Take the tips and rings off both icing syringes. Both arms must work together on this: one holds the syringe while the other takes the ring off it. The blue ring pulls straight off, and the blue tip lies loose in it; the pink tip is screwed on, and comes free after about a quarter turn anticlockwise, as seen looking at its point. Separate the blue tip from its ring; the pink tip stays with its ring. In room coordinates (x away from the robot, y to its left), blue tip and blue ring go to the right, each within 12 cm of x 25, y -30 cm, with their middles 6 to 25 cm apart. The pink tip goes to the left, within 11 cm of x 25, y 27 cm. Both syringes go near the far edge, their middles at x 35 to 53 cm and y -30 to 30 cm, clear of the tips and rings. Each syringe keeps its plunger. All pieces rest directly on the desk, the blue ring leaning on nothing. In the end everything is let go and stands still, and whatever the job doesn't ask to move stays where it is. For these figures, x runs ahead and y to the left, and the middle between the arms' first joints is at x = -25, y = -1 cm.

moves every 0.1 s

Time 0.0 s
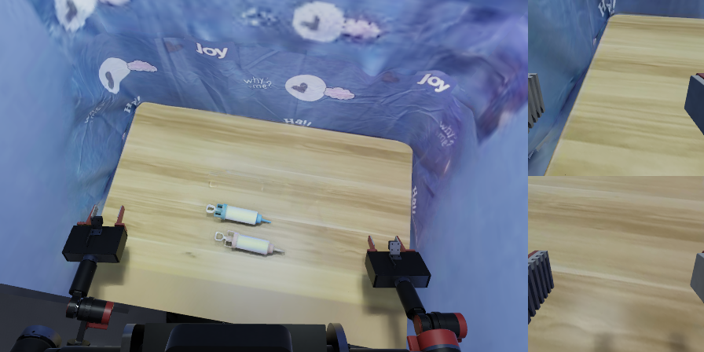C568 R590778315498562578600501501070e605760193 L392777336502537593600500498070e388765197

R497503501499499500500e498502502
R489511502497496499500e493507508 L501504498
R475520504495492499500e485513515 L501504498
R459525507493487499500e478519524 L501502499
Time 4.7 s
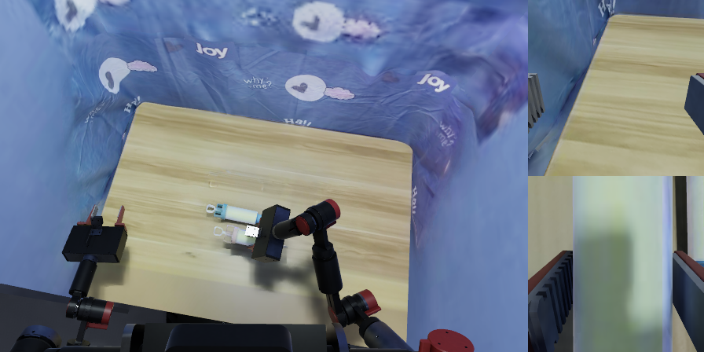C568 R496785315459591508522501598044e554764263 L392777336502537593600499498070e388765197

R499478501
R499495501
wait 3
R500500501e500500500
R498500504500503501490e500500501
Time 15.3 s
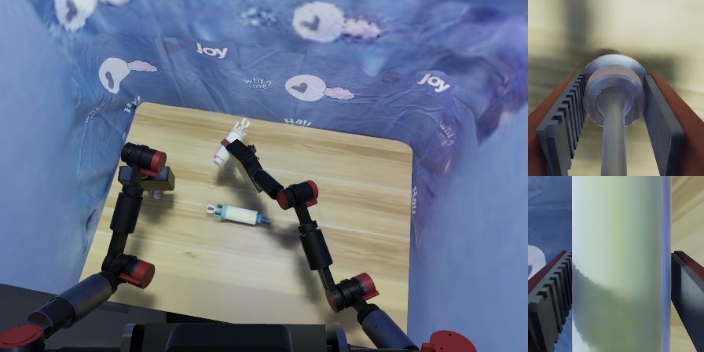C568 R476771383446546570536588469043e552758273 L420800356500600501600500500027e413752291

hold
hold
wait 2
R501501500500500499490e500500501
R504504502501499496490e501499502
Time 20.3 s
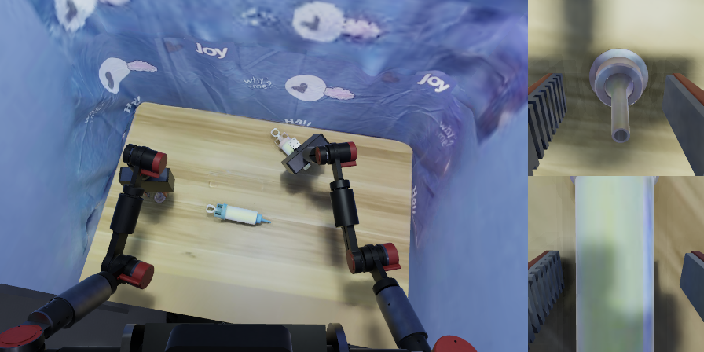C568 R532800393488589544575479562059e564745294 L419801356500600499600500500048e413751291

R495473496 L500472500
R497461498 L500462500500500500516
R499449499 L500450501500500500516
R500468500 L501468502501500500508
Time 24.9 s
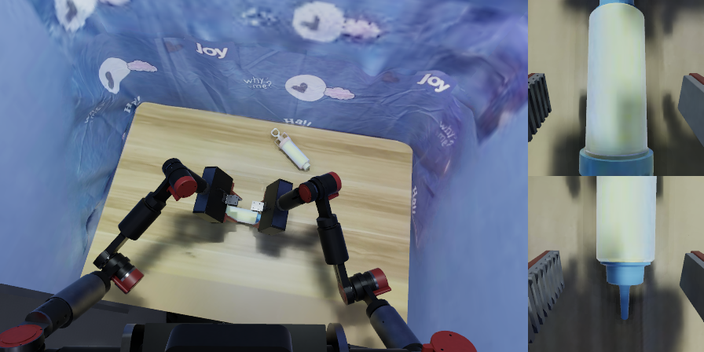C568 R500794335460592506518501598059e561759277 L485793340549587491481500402064e408751293

R503505500501500501486 L501503499
R506510501501500501486 L501507499501500501500
R507513501500501500493 L501508499
R504509500 L501505499
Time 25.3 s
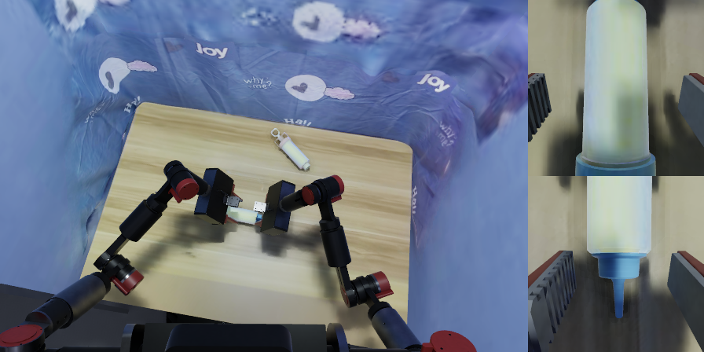C568 R501797336459591508518499598047e562761275 L485795340548587492482501402064e408752292

R502509500 L501508499
R501512500 L500513500
R500513500 L500515500
R500513499 L500514500
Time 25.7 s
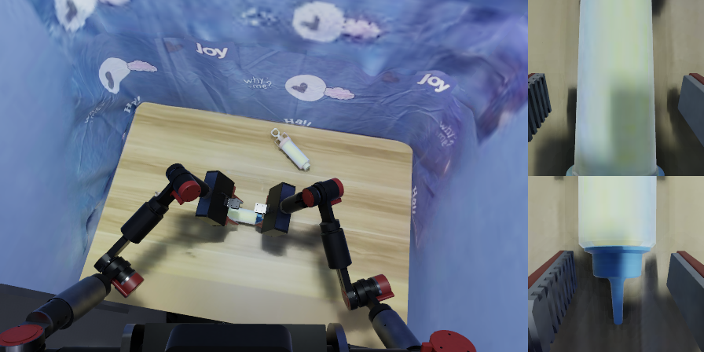C568 R502801336459591508519499598046e563762274 L485800340549587492481501402064e408753291

R500512499 L500513500
R500513500 L500514500
R500507500 L500508499
R500502500500500500460 L500502499500499500460
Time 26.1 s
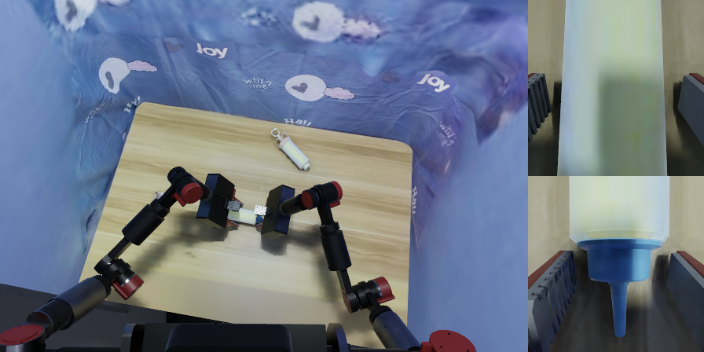C568 R502806336459591508519500598041e564763272 L485805339548587492482501402059e408754290

R500501500500500500460 L500500500500499500460
R500500500500500500464 L500501500500500500460
R500500500500500500467 L500500500500500500460
R500500500500500500467 L500500500500500500460
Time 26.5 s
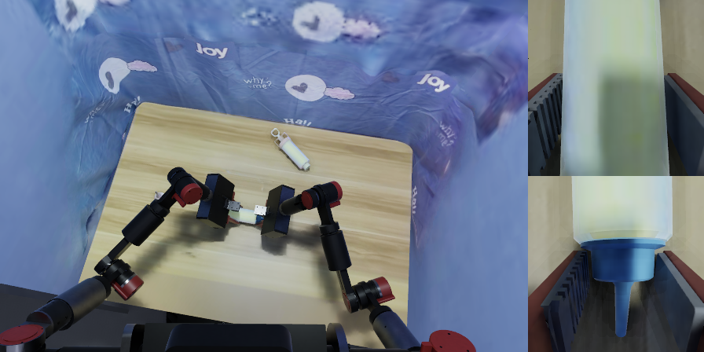C568 R502806336459591508518499598033e564763272 L485805340548587492482501402044e408754290

R500500500500500500468 L500500500500500500460
R505500499
R510500498
R511501498
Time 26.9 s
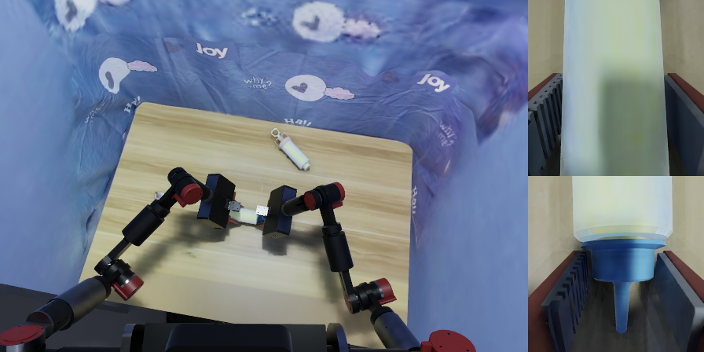C568 R503806336459591508518499598033e565763272 L486805339549587492482501402044e408754290

R510502498501500505490
R509502498502500509490
R506502498501500507490
R502501499500500503514
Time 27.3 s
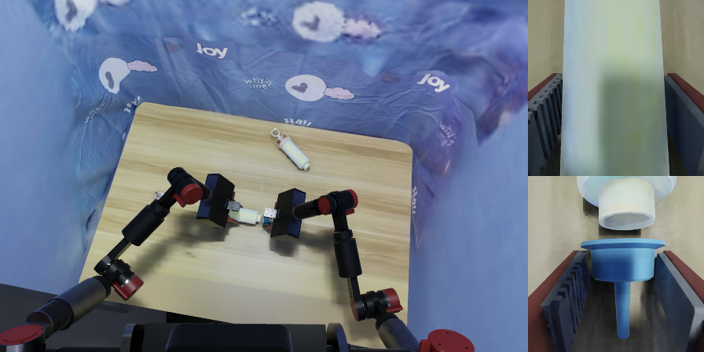C568 R507807335451587509518500598034e569767267 L486805340549587492482501402044e408754290

R500500500500500501512
R500500500500499500508
hold
hold
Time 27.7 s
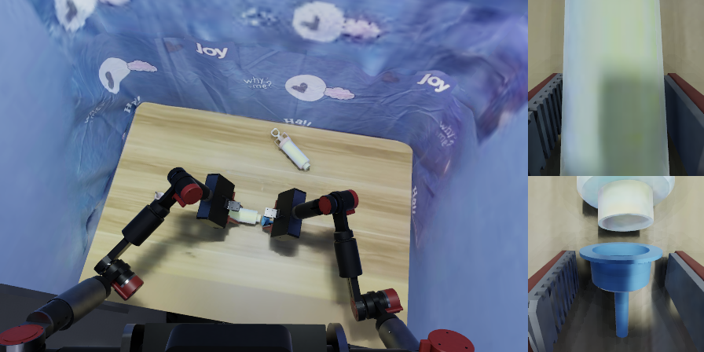C568 R507807335451586509518500598044e569767267 L486805340549587492482501402044e408754290

hold
R506495499498500492500 L498495500
R512490498497500485500 L496489501
R513487499497500483500 L496487501
R512487499497500482500 L495487501
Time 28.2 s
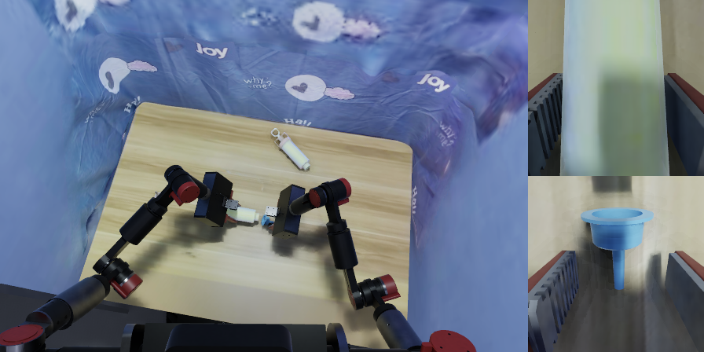C568 R513803334470595506519500598044e567763274 L484801340548587492482501402044e407754290

R506491501499500491500 L497493501
R501497501
hold
hold
hold
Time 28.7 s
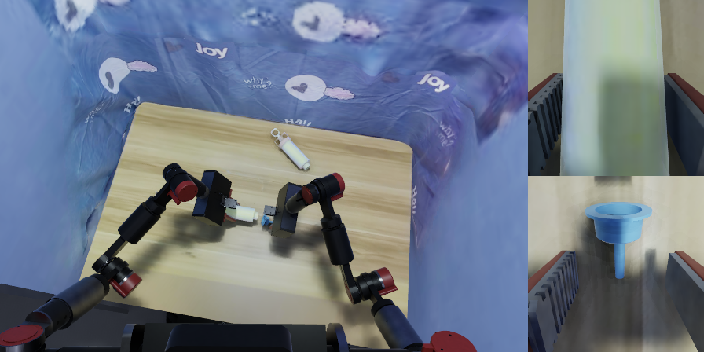C568 R513801334475597505518500598044e565760278 L483800340548587492482501402044e407753291

R502506499499499494474
R504512499498498489474
R504511499498498489483
R504511499499498489494
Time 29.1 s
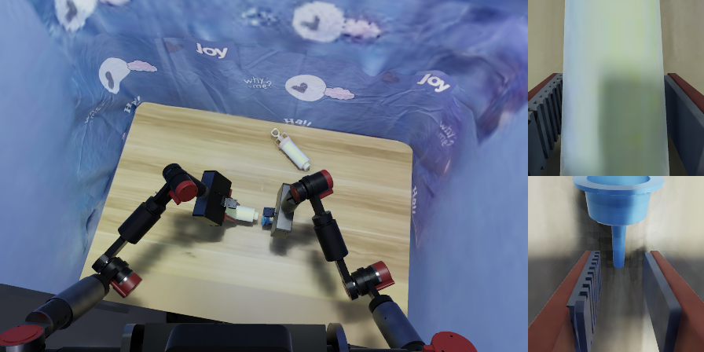C568 R515806334489599502516500599020e562758280 L483800340548587492482501402044e407753291

R504512500498498489500
R503511500498498490500
R501505500499499494481
R500501500500500499481
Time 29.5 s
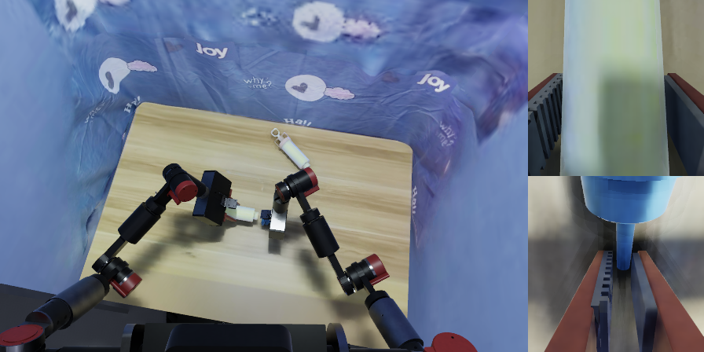C568 R516810333501600499514501599009e559755282 L483800340548587492482501402044e407753291

R500500500500500500491
R500500500500500500495
R500493499501500504495 L499491500
R501486498501500508495 L498482500
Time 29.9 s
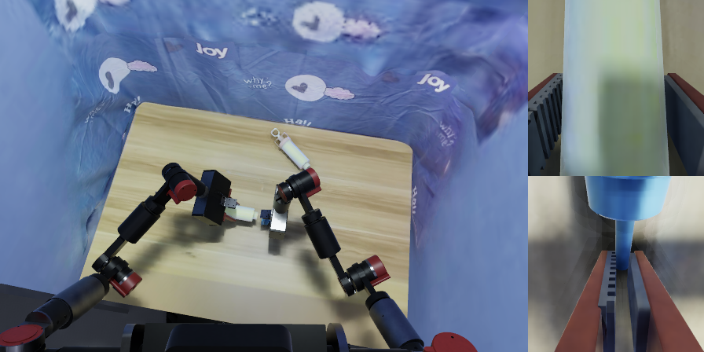C568 R516807333496600500514500599006e561756281 L483797340548587492482501402044e407753291

R504481494502500512495 L497479501
R505477492502500514495 L497479501
R507476491502501515495 L497478501
R507476491502501515495 L497478501
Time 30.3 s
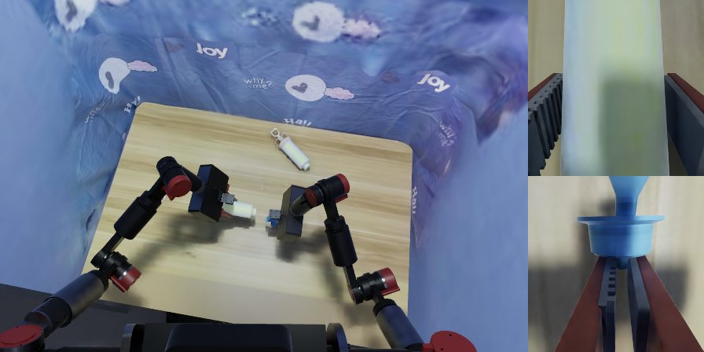C568 R517797330475597504514500599006e567761277 L482788340548587492482501402044e406750294

R507476490502500515495 L497479501
R506476491502500515495 L497479501
R504487495501500509495 L499487501
R501498498 L500497501
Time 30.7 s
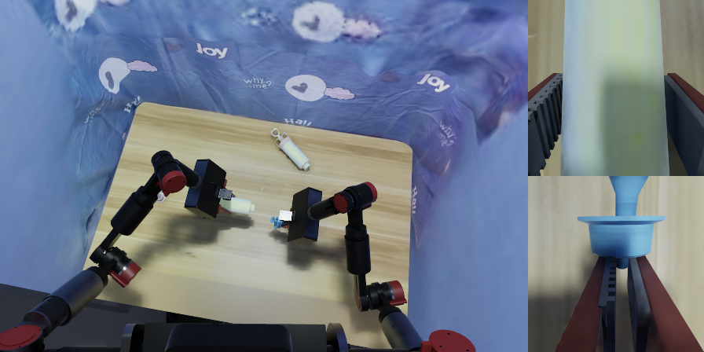C568 R520790327460591506514500599006e572764273 L481782341548587492482501402044e406748296

hold
hold
hold
R507501509500502500495e501499502
R526505529501508499495e503497506
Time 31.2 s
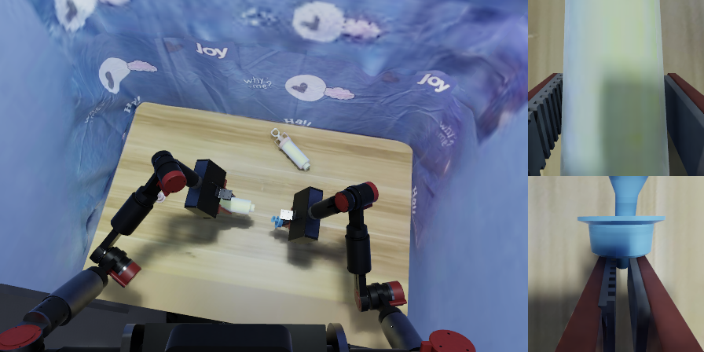C568 R520790328460591506515500599006e571765272 L481782341548587492482501402044e406748296

R549511548501513499495e506495509
R566516554500516498495e508493512
R571518546499516498495e509493513
R561517533498512499495e508494510
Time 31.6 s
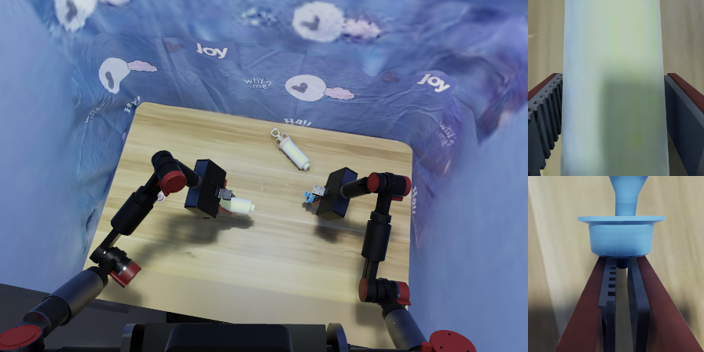C568 R549797350465592515537499593006e575762277 L481782341548587492482501402044e406748296

R539513518498508499495e505496507
R515505506500503500495e502499502
hold
hold
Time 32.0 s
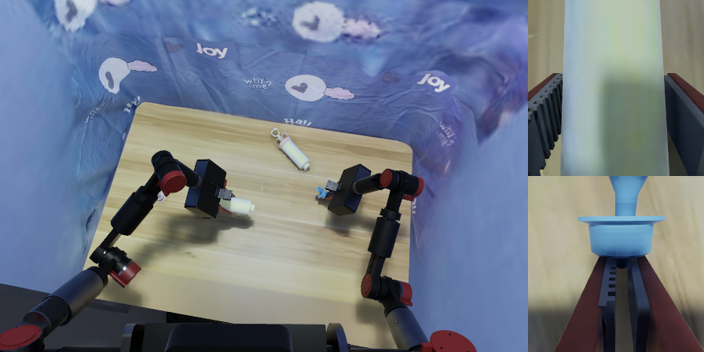C568 R556799353466593516542500591006e576761279 L481782341548587492482501402044e406748296

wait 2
L498502509499496500490e500499501
L493508534499483500490e499497503
L483515564499468501490e498494505
L469520583499459501490e498492507
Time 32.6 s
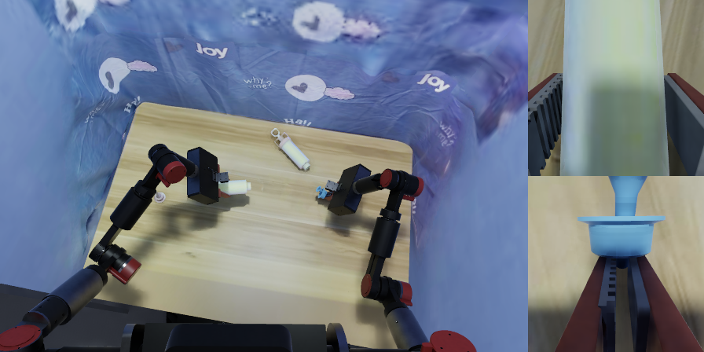C568 R556799353466593516541500591006e576761279 L475786360548587507516499401044e406746297

L455522590500455501490e497490508
L446523585501456500490e497490508
L444520572502462500490e497491507
L452516552502471500490e498492506
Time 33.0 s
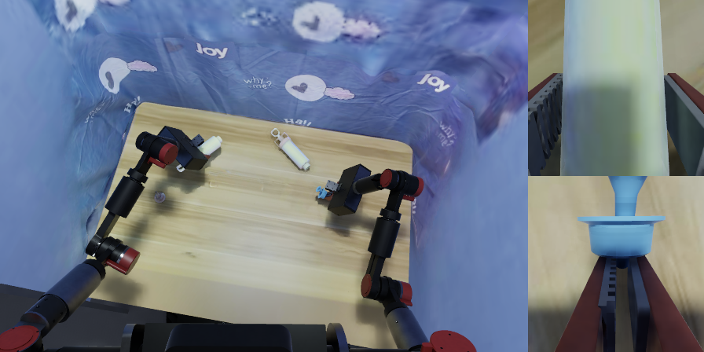C568 R556799353466593516541500591006e576761279 L453796393535587534570499428044e405743300

L471508530502483500490e499496503
L490503510501495500490e500499501
L498500502
hold
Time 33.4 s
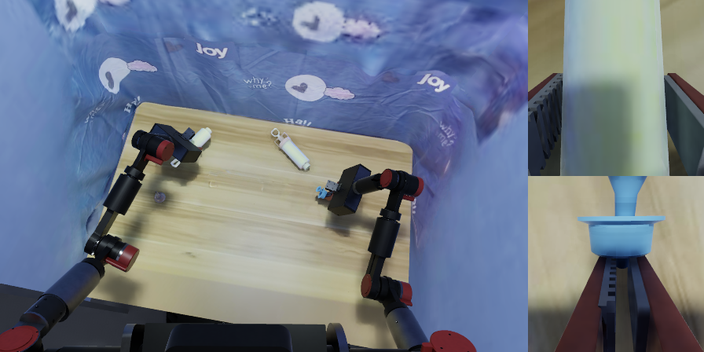C568 R556799353466593516541500591006e576761279 L447797398532587538577500436044e405742301

hold
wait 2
R500506500496500493495
R501512499493500486495
R500512500493500485495
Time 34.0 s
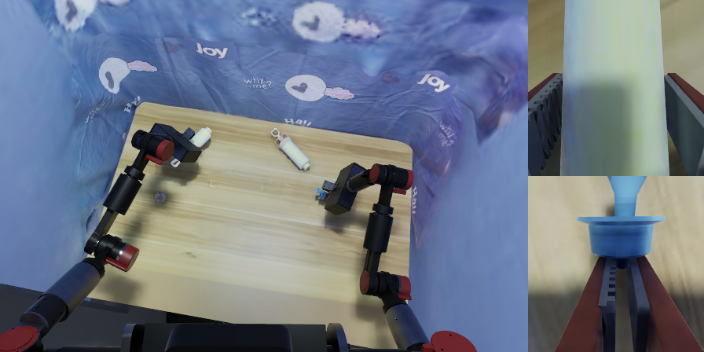C568 R556803353478597510542500591006e575759282 L448797398532587538577500436044e405742301

R501513500493500485495
R501513500493500484495
R501512500493500485495
R500506501497500493539
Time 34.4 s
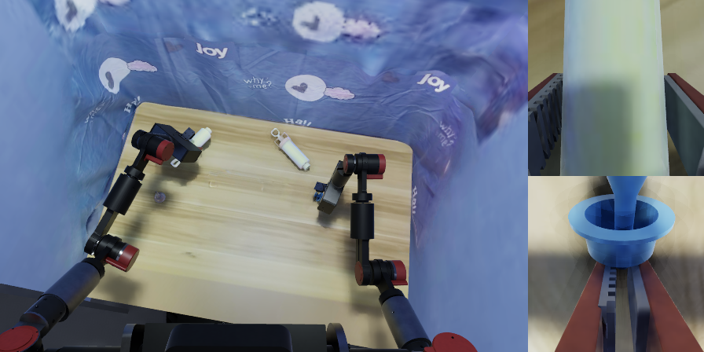C568 R557808352499600499542501591009e571754287 L448797398532587538577500436044e405742301

R499501501501500500539
R500500500504500508530
R500500500506500514518
R501501500507501515506
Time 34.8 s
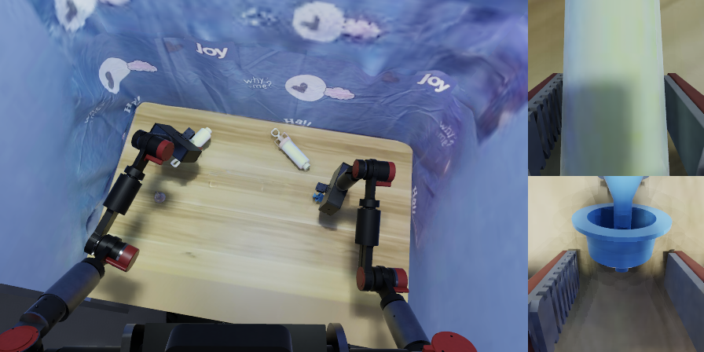C568 R555808353485599506541501591043e573758283 L448797398532587538577500436044e405742301

R500501499507501515500
R498501501507500515500
R495500502506500514500
R493499502506501514500
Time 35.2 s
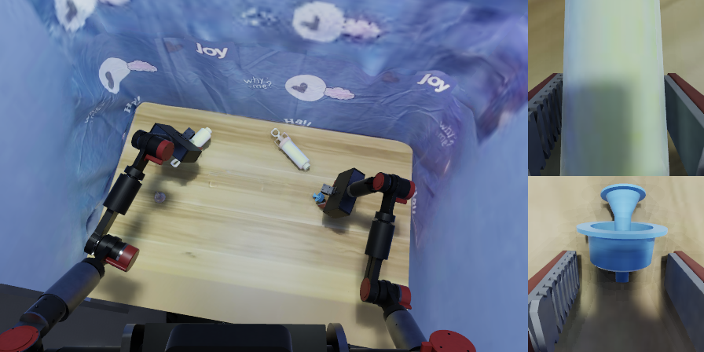C568 R554808353466593515541501591043e576762276 L448797398532587538577500436044e405742301

R494499503506501514500
R494499503506500513500
R494499503507500514500
R497500501504500508460
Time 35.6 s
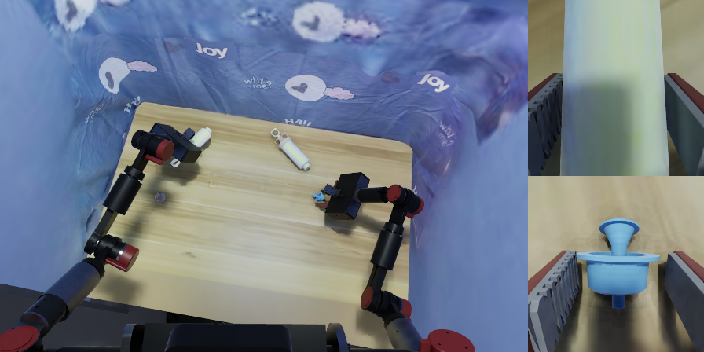C568 R551807355447581524541500591039e577765271 L448797398532587538577500436044e405742301

R500501500500501502460
R500500500500500500466
R500499500500500500466
R500500500500500500466
R502499499496500493490
R503497498493500485490
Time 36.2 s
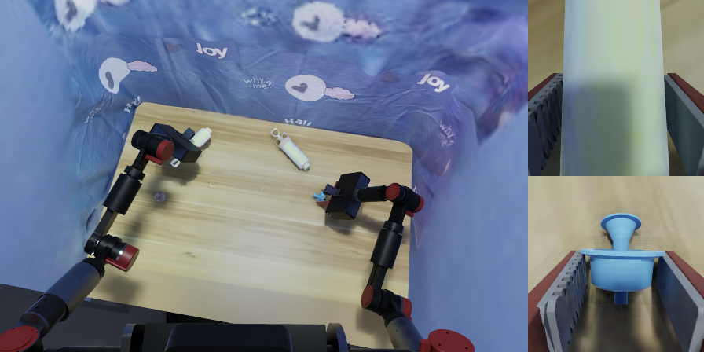C568 R552807355453585522542500591035e577764273 L448797398532587538577500436044e405742301

R504496499493500483490
R503495499493500483490
R505496499492500483490
R506496498492499483490
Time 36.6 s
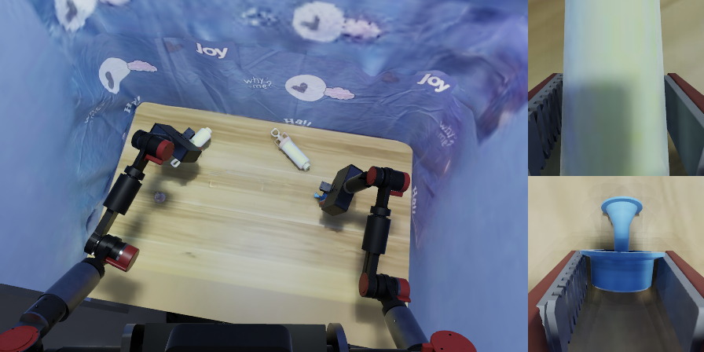C568 R554806354474596512543500590035e575760280 L448797398532587538577500436044e405742301

R506496498493499484490
R506496498493500484490
R509495496492500483490
R512494495492500483490
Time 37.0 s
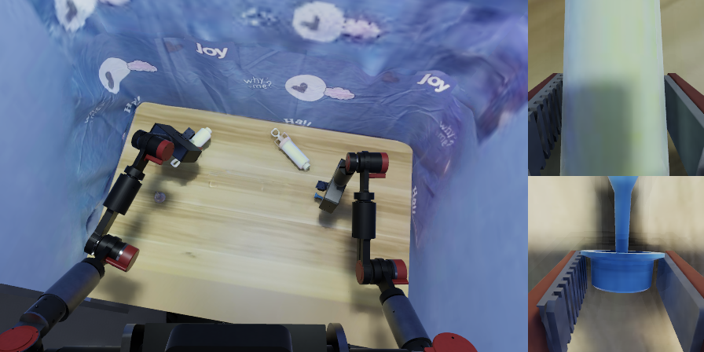C568 R558804352501600499542501591035e571753288 L448797398532587538577500436044e405742301

R507496498496500491490
R507496497496500491490
R512496494493500485490
R507496497496499490490
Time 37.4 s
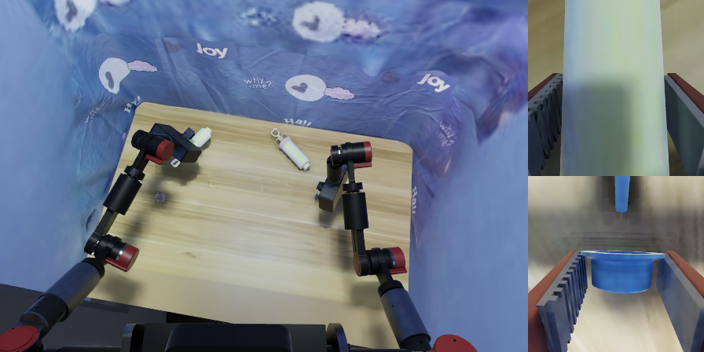C568 R562803350518598491542501591035e569748292 L448797398532587538577500436044e405742301

R507498498498495492490 L500503500
R512501496497491488490 L500506500
R509501497498494492490 L500505500
R508500497499494492490 L500504500
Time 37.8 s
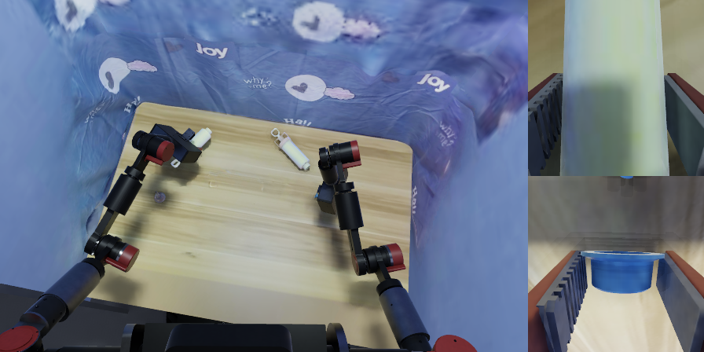C568 R566803349532594490533499594035e567748293 L447799398532587538577500436044e405742301

R512500496498490488490 L500506500
R508500497498493492490 L500504500
R508500497498494492490 L501504500
R512501496497491488490 L500506500
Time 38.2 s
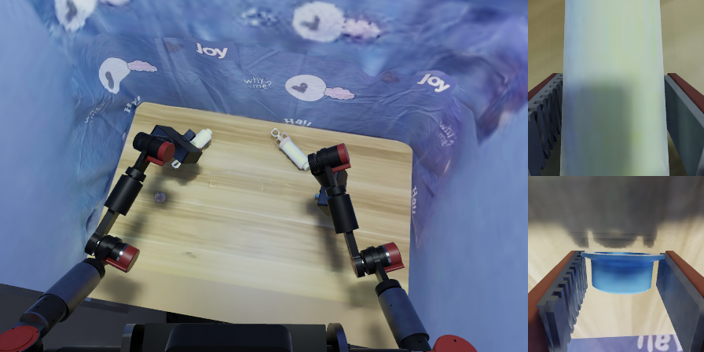C568 R570803348544589492523497597035e567748292 L448800398532587538577500436044e405742301

R508501497498493492490 L500504500
R508500497498493492490 L500504500
R512500495497491488490 L500506500
R508501497498494492490 L500505500
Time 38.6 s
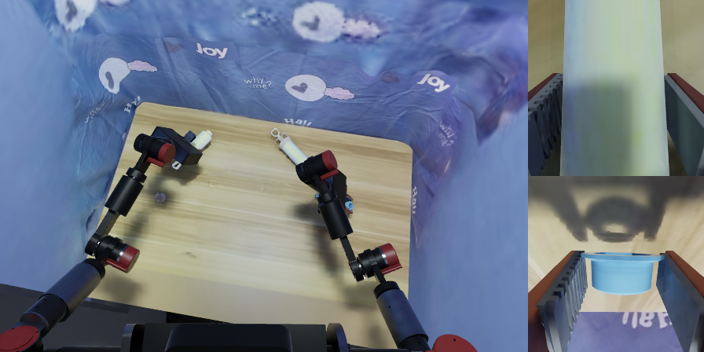C568 R575803346559580495510499599035e566751290 L447803398532587538577500436044e405742301

R508501497498494493490 L500504500
R512500496497490488490 L500506500
R508501497498493492490e496507491 L500505500
R502500499500498498515e496503495 L501501500500500500517
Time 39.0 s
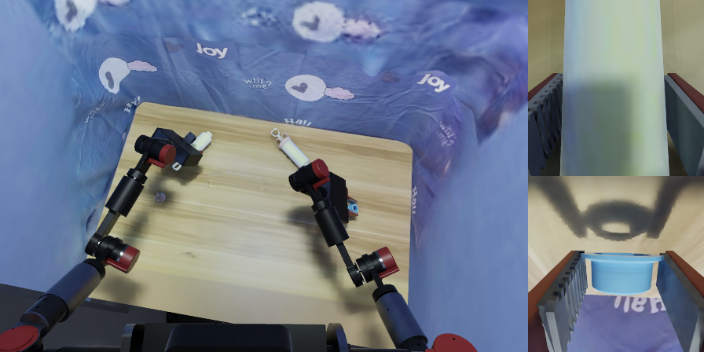C568 R579804345568573498501502600035e565753287 L447805398532587538577500436044e405742300

R500500499500500500515 L501500500500500501517
R500500500500500500512 L500500500500500500514
hold
hold
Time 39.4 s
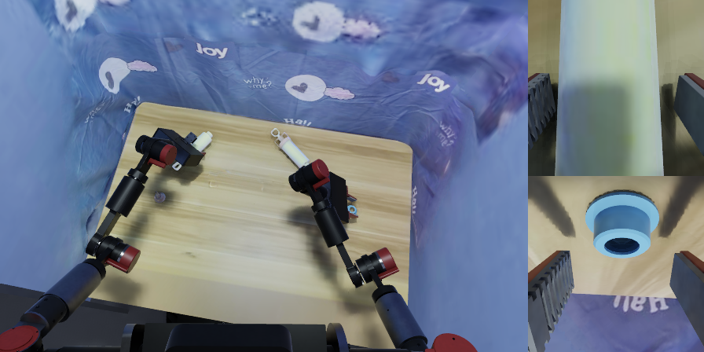C568 R579804345569573499500501600049e565753287 L448805398532587538576500436060e405742300

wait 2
R496489500 L500488500
R492477500 L501476500
R490472501 L501471501
R491473501 L500472501
